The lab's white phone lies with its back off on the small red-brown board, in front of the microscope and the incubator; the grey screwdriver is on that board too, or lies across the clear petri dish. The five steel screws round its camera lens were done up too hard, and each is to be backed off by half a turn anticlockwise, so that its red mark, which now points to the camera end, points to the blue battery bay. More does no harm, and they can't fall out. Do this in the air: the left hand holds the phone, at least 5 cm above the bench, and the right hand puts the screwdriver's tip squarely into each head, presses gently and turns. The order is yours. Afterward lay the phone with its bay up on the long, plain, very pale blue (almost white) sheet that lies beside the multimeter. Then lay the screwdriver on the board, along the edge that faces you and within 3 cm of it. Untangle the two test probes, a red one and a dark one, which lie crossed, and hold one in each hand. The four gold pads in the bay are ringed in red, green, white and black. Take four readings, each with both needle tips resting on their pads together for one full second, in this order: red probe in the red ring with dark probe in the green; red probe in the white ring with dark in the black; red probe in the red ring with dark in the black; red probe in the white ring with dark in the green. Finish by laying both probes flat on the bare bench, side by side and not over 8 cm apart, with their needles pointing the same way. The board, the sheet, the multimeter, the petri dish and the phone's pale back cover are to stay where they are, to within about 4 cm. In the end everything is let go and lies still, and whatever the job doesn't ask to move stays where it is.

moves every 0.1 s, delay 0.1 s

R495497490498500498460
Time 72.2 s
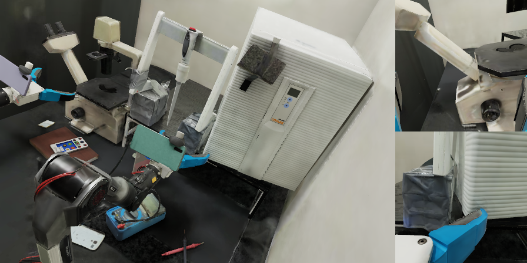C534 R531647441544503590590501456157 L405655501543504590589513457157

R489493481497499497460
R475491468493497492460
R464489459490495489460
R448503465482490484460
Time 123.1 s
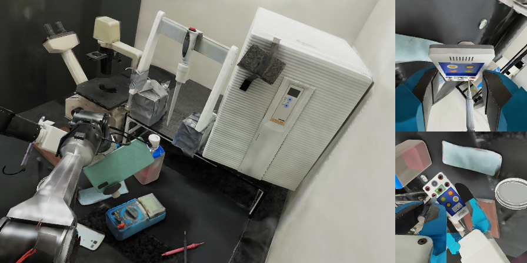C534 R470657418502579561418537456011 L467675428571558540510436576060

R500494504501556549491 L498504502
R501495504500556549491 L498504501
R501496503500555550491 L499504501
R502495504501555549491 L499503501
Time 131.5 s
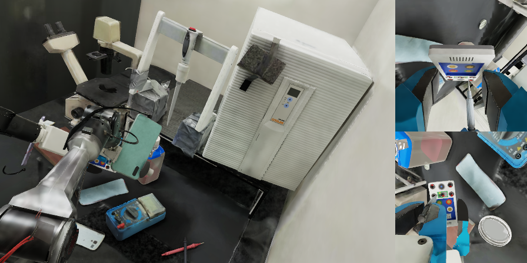C534 R472657418501580560466557425011 L467675428571558539510436576060

R505492504502557547491 L496506502
R504492504502557548491 L497505502
R504492504502557548491 L497505501
R504492504502557548491 L498504501
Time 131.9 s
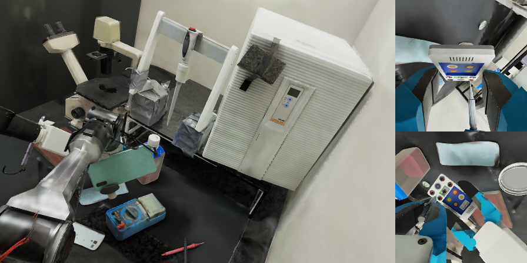C534 R474657419500580560408523469011 L466675428571558540510436576060

R504492504502556547491 L498504500
R504492503502556547491 L499503499
R505491504502556548491 L499503499
R505489506502556548491 L500502500
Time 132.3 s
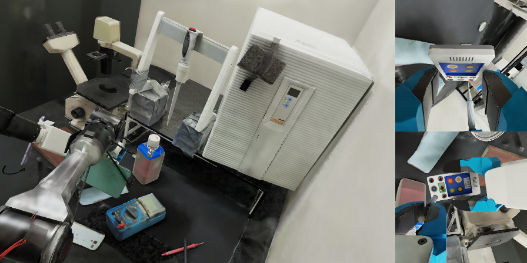C534 R475657418497580559409473532011 L466675429571558540510436576060

R505488508503556547491
R505488508503556547491
R505488509503557547491
R505489508503555546491
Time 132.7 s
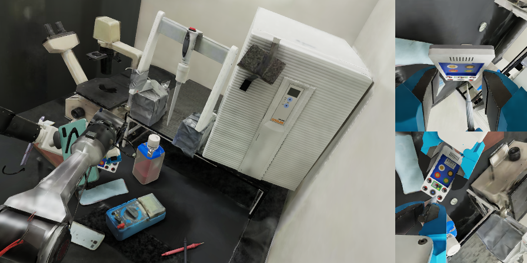C534 R476657418495579561469441575011 L466676429570559540510436576060

R504490508503554544491
R504493508503538530491
R503496507502522517491
R504496506502508505491
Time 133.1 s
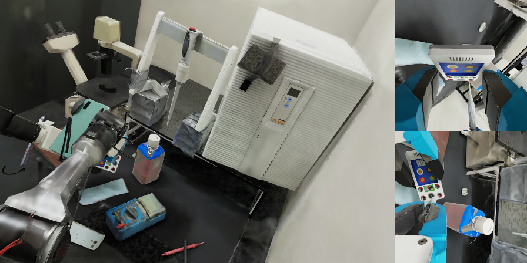C534 R477657419495578563537443573011 L466676429570559540510436576060

R504496506502503501491
R504496506
R503495506
R503495506
R503495506
R502495506
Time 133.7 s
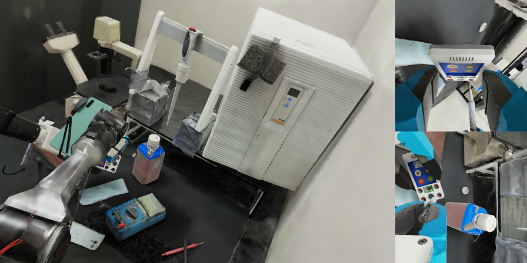C534 R477657419495577563542444572011 L466676429570559540510436576060

R502496504
R501497503
R501497502
R501498501
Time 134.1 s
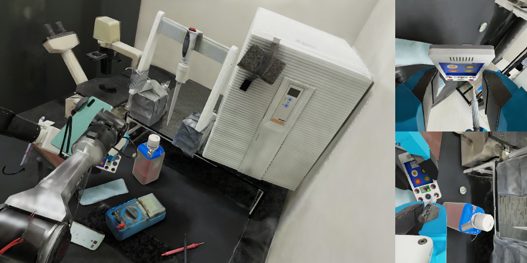C534 R477656420496577564542443571011 L466676429570559540510436576060

R501498501
hold
hold
hold
hold
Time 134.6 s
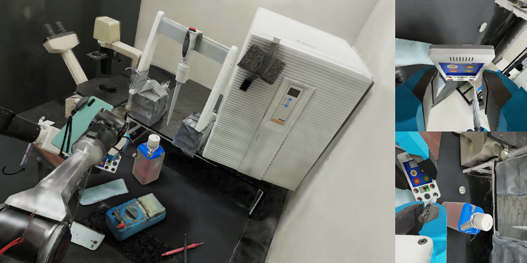C534 R478656420496576564542443570011 L466676428570559540510436576060

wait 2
R499500500
R499499501
R500502501
R500505501
R500508500498500500491
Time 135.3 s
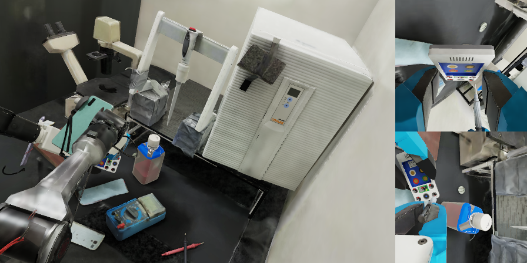C534 R478656421496576565542442570011 L466676428570559540510436576060

R500511500497500501491
R500512499496500501491
R499510499497500501491
R498506498
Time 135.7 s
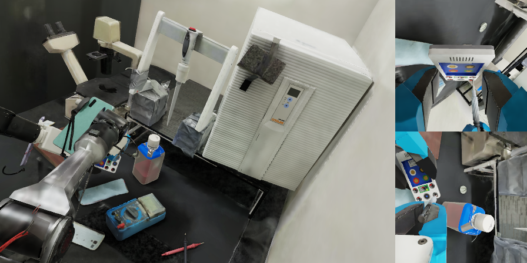C534 R478658421496578563542444571011 L466676429570559540510436576060

R498504498
R498503498
R498503498
R498503498
R498503498
R498503498
R498503498
R498502498
R499502498
R499502498
R499502498
R500502498
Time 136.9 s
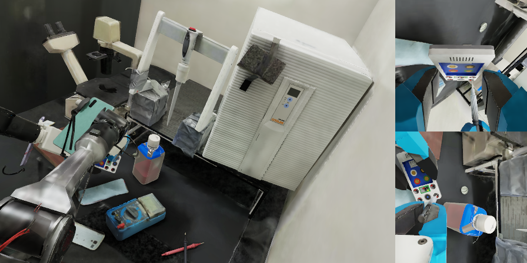C534 R478659421496578563543445572011 L466676429570559540510436576060

R500502498
R500502499
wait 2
R500503502
R500504505
R500505506
R500504506
R499503504500495496491
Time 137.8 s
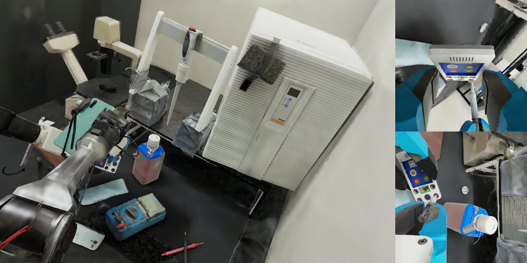C534 R478660422496578562543445572011 L466676429570559540510436576060

R499502504501490492491
R499501504501478482491
R499501503501467473491 L500498499
R499501502501456464491 L501498498
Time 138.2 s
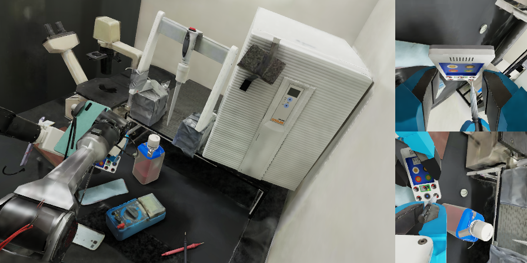C534 R477660422495578562526441577011 L466677429570559540510436576060

R499501502501448458491 L501498498
R499501501502444455491 L501498498
R499501501502443453491 L501498498
R499501500502443453491 L501498497
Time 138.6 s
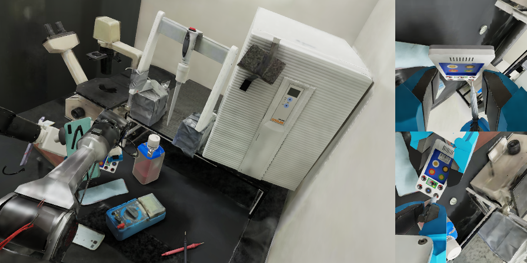C534 R477660423495580560456444570011 L465677429569559541510436576060

R500501500502443453491 L501498497
R500501500502443453491 L501498498
R500501499502443453491 L502498498
R501501499502443453491 L502498498
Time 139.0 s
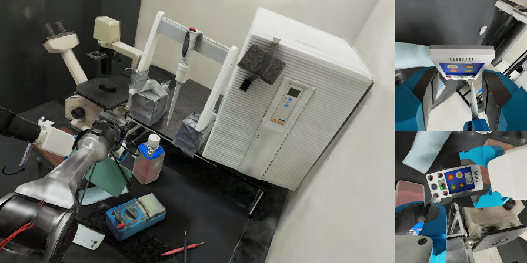C534 R476660423497581559402486513011 L465677429569560541510436576060

R501501499502443453491 L502498498
R501501499502443453491 L502498498
R501500500502443453491 L501498499
R502500501502443453491 L501498499
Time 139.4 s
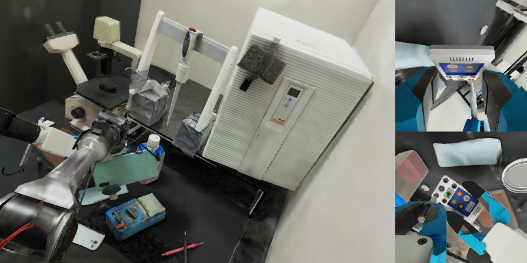C534 R476661422499581559414529458011 L465677429569560540510436576060

R502500501502443453491 L501498500
R503499502503445454491 L501498500
R503499502503446456491 L501498500
R503498502502458465491 L501498500
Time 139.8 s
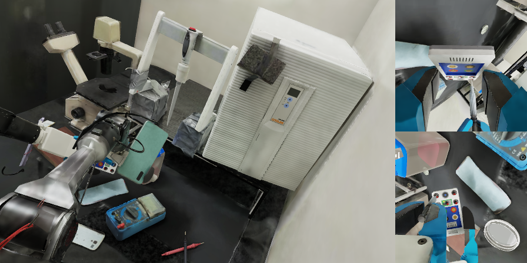C534 R476661421500580560478559422011 L465677429569560540511436576060

R502498502502469474491 L501498500
R501494499501484486491 L501498500
R502490495501493493491 L501498500
R502484490501498497491 L501498500
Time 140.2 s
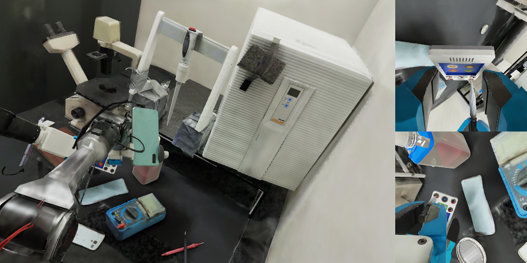C534 R477661421500579561520560422011 L465677428570559540511436576060

R501480486
R500478484 L499502503
R499477483 L497504505
R500478488 L495506505
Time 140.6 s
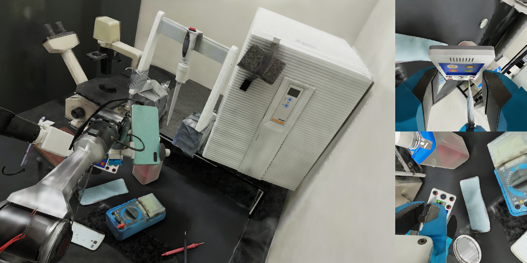C534 R477658416501580560522559422011 L467675427572558539510436576060

R500479493 L495508505500498503490
R500482498 L495508505
R499486501 L495507504
R499487503 L496507503
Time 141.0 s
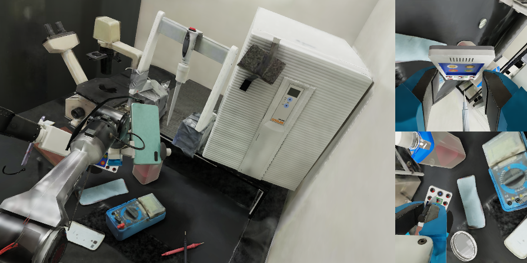C534 R477655413501581559523557421011 L467675428571558540510436576060

R499488504503500501491 L497506502
R499488504503500501491 L499504501
R499488504503500500491 L500503500
R499491503 L500502500
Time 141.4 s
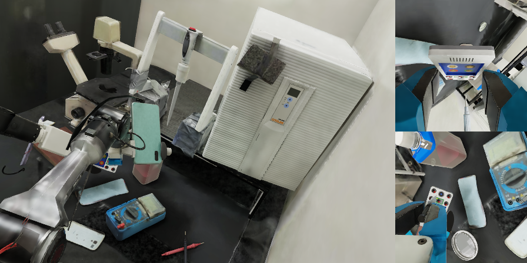C534 R477653413501580560523559422011 L466676428570559540510436576060

R500494502
R501497501
hold
hold
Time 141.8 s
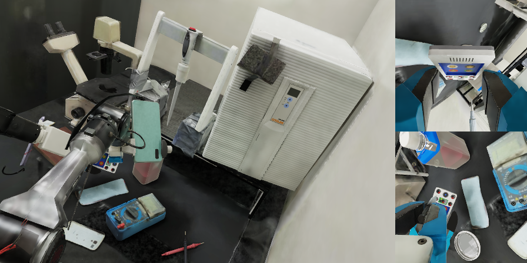C534 R477652414501579561523559423011 L466676428570559540510436576060

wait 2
R499503499500513511491
R499506498501526522491
R498511497500540535491
R498516496500548542491
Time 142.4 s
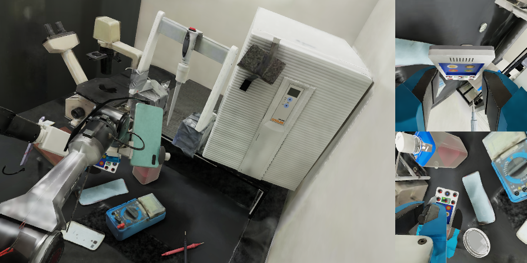C534 R477652413501578562494562422011 L466676428570559540510436576060

R498516498500552546491
R498514499500553547491
R499511501500553548491
R500509502500553548491
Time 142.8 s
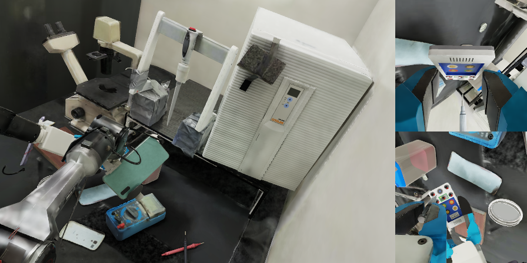C534 R476656412498579561433545441011 L466676428570559540510436576060

R500509502500553548491
R501508502499552548491
R502508502499552548491
R502507502499552548491
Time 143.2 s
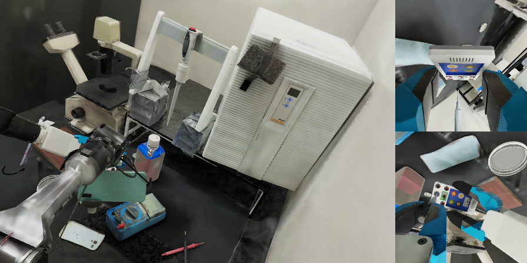C534 R475659412494578562400498494011 L466676428570559540510436576060

R502506502498552548491
R503505502497552548491
R504505502497552548491
R504505502497552548491
